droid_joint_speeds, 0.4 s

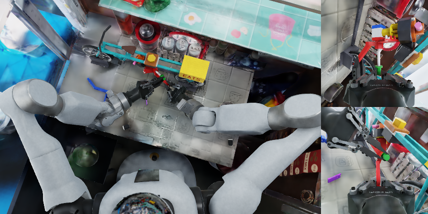R joints 38 43 -118 125 73 3 40, 469 -87 83, 71 45 -54, 67 -65 35, 11. L joints 143 70 -47 -110 148 19 62, 467 -71 150, 49 -86 -15, 54 17 82, 12. Camera 160 -41 1182, 17 -1 -98, -6 -100 0

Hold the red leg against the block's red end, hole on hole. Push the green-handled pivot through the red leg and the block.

[0.00, 0.01, 0.00, 0.00, 0.01, -0.01, 0.01, 0.76, 0.01, 0.00, 0.00, 0.00, 0.02, -0.02, 0.03, 1.00]
